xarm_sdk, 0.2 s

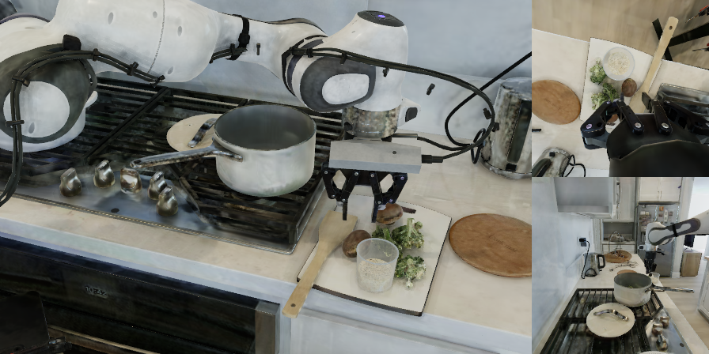R 723 -63 97, -1 0 -100, -84 54 1, 43. Camera 198 -799 724, 36 77 -53, 90 -43 0
arm.set_servo_cartesian([723.1, -63.0, 97.2, 179.6, -0.1, -122.9])
arm.set_gripper_position(420)

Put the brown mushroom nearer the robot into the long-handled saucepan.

arm.set_servo_cartesian([726.1, -63.3, 77.4, 179.7, -0.5, -122.6])
arm.set_gripper_position(619)
